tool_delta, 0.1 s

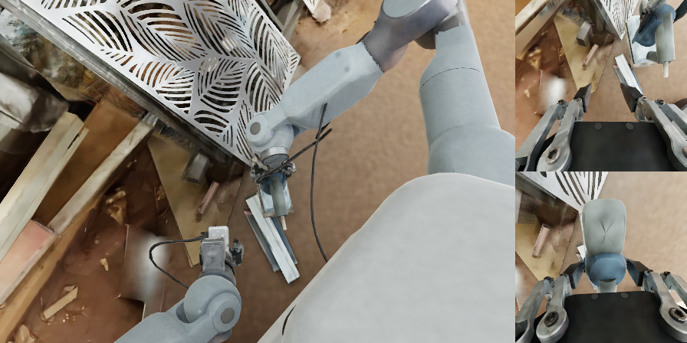R 44 1020 318, 7 100 -2, 98 -7 20, 73. L -84 955 139, -3 87 50, 100 0 6, 53. Camera 1186, 0 95 32, 100 0 0

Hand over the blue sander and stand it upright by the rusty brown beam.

R493472498500499509459 L500500500500500500499
